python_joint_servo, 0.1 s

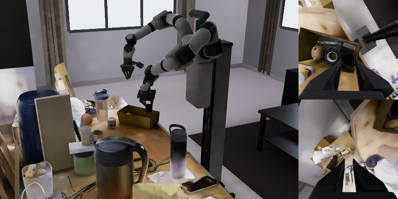R joints -64 92 -74 -104 -28 -40 -52, 306 -384 212, 0 1 -100, 66 75 1, 21. L joints -70 29 -92 -108 17 26 -47, 279 -51 131, -26 -29 -92, -84 54 7, 37. Camera 913 1703 845, -32 -88 -34, -94 34 0
right.servo_j([-1.113, 1.599, -1.284, -1.815, -0.485, -0.703, -0.908])
right.gripper.move(0.021)
left.servo_j([-1.215, 0.510, -1.614, -1.890, 0.300, 0.456, -0.821])
left.gripper.move(0.037)

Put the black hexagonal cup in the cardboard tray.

left.servo_j([-1.114, 0.557, -1.577, -1.867, 0.369, 0.409, -0.766])
left.gripper.move(0.000)
